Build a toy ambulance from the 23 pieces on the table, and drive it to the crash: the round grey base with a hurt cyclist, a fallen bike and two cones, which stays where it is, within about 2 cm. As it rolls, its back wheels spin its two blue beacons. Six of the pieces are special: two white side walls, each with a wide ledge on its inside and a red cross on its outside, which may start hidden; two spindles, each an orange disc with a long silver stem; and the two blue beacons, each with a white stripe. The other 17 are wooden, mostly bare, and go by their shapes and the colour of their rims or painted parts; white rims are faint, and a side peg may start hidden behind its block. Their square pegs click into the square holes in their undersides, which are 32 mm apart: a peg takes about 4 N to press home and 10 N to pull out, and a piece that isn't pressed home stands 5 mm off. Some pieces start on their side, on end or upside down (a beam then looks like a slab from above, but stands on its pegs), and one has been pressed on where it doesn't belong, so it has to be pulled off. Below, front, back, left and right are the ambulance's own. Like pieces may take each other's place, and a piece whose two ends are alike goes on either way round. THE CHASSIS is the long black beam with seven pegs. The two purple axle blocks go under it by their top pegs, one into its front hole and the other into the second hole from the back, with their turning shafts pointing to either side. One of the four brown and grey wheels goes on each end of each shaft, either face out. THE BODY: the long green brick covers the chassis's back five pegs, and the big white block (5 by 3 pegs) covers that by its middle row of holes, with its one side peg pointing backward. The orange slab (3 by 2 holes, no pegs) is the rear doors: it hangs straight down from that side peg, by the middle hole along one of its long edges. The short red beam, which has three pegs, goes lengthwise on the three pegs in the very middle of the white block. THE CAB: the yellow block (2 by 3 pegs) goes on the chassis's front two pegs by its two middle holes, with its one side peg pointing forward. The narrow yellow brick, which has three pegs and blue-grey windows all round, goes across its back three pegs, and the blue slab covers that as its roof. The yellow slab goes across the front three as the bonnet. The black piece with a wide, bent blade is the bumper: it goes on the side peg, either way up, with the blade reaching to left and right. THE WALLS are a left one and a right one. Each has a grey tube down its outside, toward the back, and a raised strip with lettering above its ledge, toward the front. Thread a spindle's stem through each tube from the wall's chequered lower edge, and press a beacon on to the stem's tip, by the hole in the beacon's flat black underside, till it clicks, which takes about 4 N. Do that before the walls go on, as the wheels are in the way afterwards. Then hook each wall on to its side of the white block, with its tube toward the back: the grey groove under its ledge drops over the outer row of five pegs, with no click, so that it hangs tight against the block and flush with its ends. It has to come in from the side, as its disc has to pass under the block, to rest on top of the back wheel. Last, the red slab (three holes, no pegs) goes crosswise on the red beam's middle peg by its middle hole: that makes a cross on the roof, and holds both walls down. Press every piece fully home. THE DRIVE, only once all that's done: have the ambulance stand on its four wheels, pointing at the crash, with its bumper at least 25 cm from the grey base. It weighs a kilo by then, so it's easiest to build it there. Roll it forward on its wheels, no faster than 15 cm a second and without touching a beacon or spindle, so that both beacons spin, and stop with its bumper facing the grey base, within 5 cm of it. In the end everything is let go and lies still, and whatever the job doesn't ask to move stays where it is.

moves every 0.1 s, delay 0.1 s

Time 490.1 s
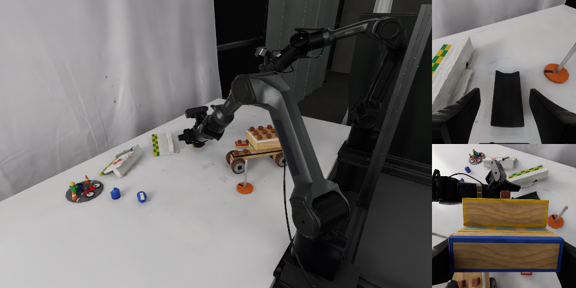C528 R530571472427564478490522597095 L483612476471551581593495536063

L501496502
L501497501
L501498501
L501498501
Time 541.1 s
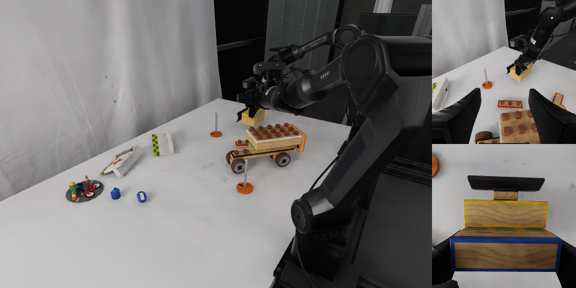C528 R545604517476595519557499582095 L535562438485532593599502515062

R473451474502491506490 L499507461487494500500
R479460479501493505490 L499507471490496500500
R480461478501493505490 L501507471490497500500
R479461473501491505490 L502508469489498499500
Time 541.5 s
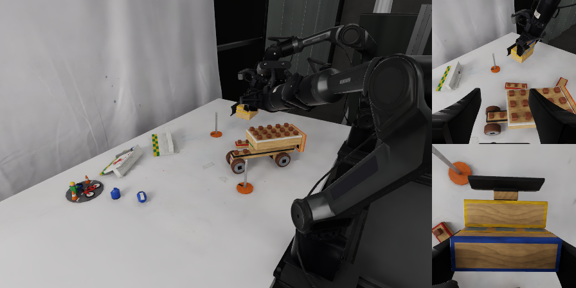C528 R539596510473595517550498587095 L534563428479542588598504521062

R476458469501490506490 L504508463488499499500
R480464474501491506490 L504508472490500499500
R480465472500491505490 L505509472490500499500
R480465468500490505490 L506510469490500498500
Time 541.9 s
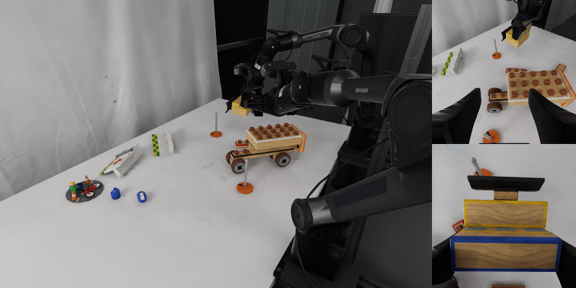C528 R533590503470594516541498591095 L536564419479551584598504522062

R478463463500489505490 L507512464489500498500
R483471469499491504490 L505510472491500499500
R484475467499490504490 L506510475492501499500
R484476463499489503490 L506510476492501499500
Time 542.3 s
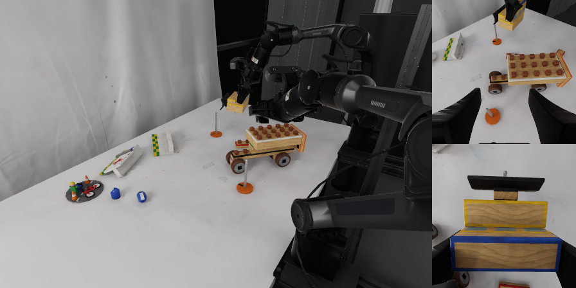C528 R527583493467594512530499595095 L538566408480559578598504522062

R482475458500487504490 L508511473491502498500
R485476465499490504490 L506509480493501499500
R487479463499490504490 L504506489496501499500
R488481460499489503490 L500503496
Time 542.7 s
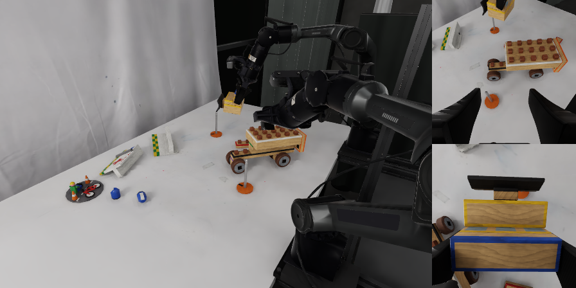C528 R523580482465593508519498598095 L541568402483564575598503520062

R487482455499487503490 L499502498
R489483463499489504490 L499502499
R492486462498489503490 L499502499
R494488459498488503490 L499502499
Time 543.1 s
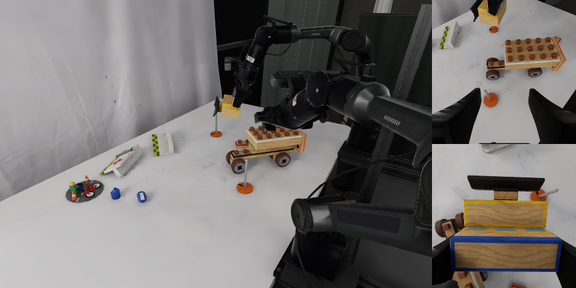C528 R520579472465594504507498600095 L541568401483564575598503520062

R494490453499487502490
R495489461499490503490
R498492461498490502490
R500496460498489500490
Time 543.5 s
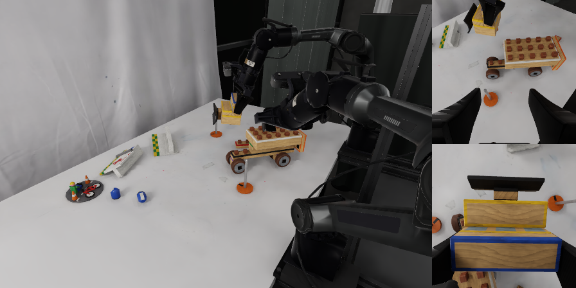C528 R519581459466594500494498600095 L541569401483564575598503520062

R502499456498487499490
R502497465498490500490
R506501466498491499490
R509505467499491498490
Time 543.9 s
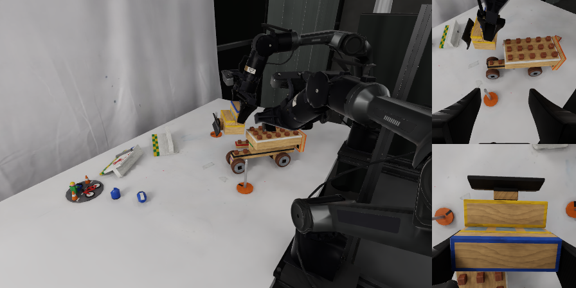C528 R520585450470595496483499599095 L541569401483564575598503520062

R511510469499491497490
R510510472499492497490
R507509479498495499490
R504507486498498501490
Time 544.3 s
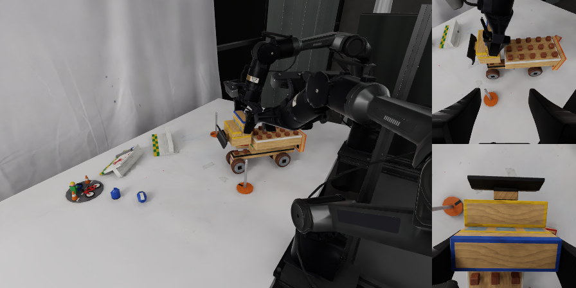C528 R525591442477597495474499597095 L541569401483564575598503520062

R502505491498499503490
R501502493498499503490
R500499493498499503490
R499496493498499504490
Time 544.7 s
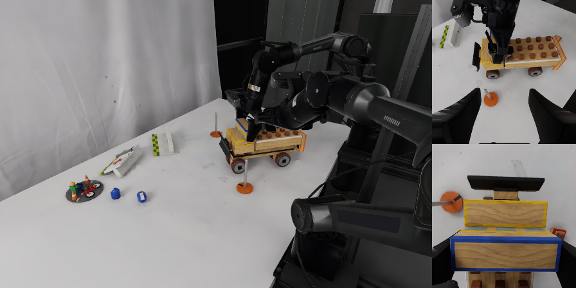C528 R526597441478597495473499596095 L541569401483564575598503520062

R499496493498499504490
R500496493498499504490
R500495492498499503490
R499492492497500503490
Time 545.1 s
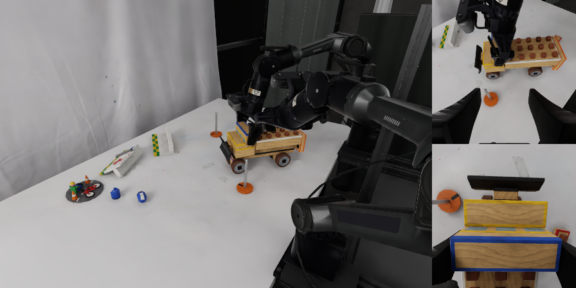C528 R526599441477597495473499596095 L541569401483564575598503520062

R500491493498500503490
R500491493498500502490
R501491493498500502490
R501491493
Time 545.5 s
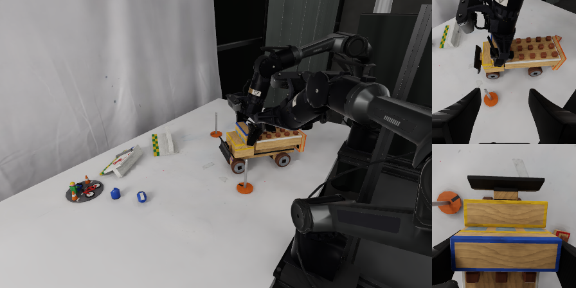C528 R526599441477597494473499596095 L541569401483564575598503520062

R501491493
R500491495
R499492496
R499493498
R499495500
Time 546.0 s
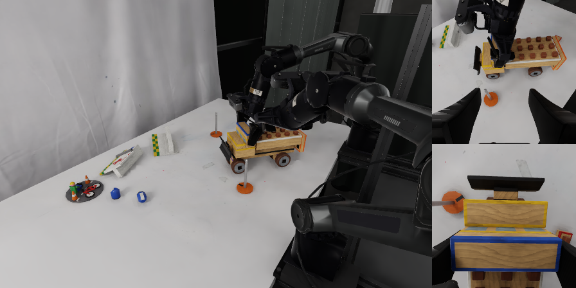C528 R527598439476597493472500596095 L541569401483564575598503520062

R499497500
R499498501
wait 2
R499501503
R500502506
R500503507
R500503506
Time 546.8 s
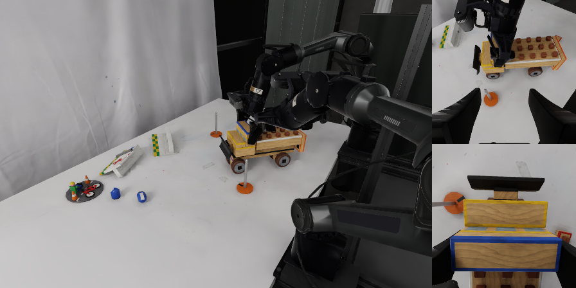C528 R527598440476597493473500596095 L541569401483564575598503520062

R500503505
R500503503
R500502503
R500502503
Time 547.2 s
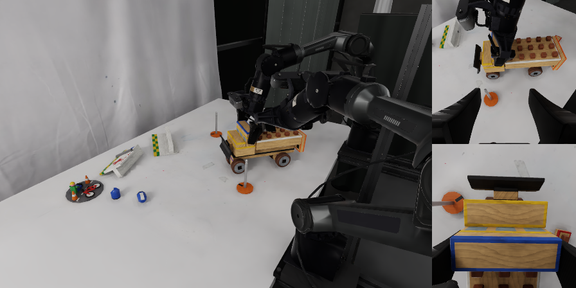C528 R527598440476597493473500596095 L541569401483564575598503520062

R499502503
R499502502
hold
hold
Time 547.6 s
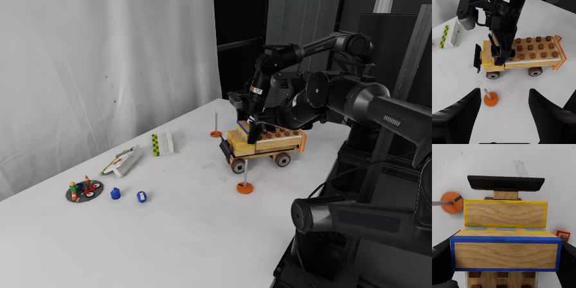C528 R527598441475597493473500596095 L541569401483564575598503520062

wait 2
R502502499
R505503497
R504502497
R503500497
R501498497
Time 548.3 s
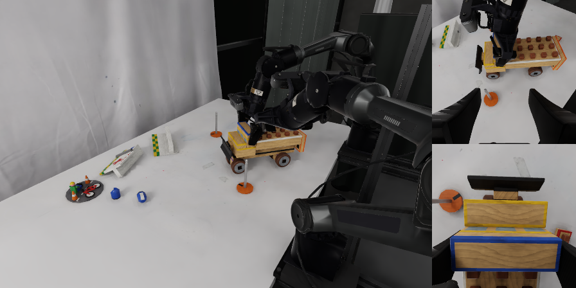C528 R527599441476597493473500596095 L541569401483564575598503520062

R501498497
R501498497
R501498497
R501499497
R501499498
hold
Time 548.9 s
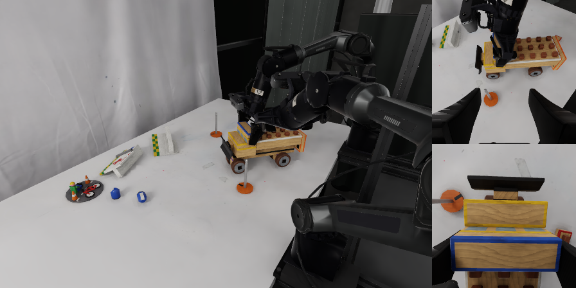C528 R528599440475597493472500596095 L541569401483564575598503520062

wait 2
R500500502
R500501503
R500501503
R500501503
R500503503
R500506503
R500508502
R500507502
R499505502
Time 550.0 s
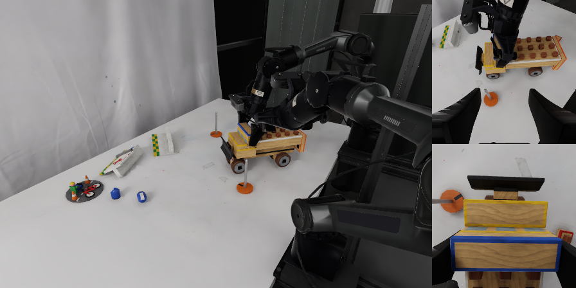C528 R528600441475596493473500596095 L541569401483564575598503520062

R500504502
R500504502
R500504502
R500504502
R500504502
R500503502
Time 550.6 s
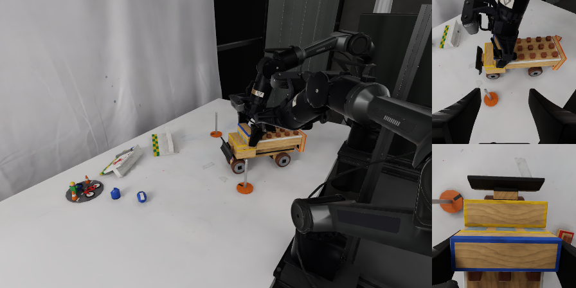C528 R528600441475596493473500596095 L541569401483564575598503520062

R500503502
R500502501
R500502501
R500502501
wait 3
